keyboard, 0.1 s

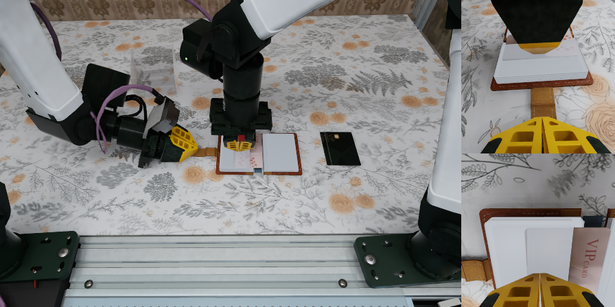R 5 433 373, -4 100 3, 100 4 -3, 0. L -85 444 377, 93 37 -3, -5 4 -100, 0. Camera 457, -2 77 63, 100 2 0

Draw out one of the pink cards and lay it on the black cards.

L> w1
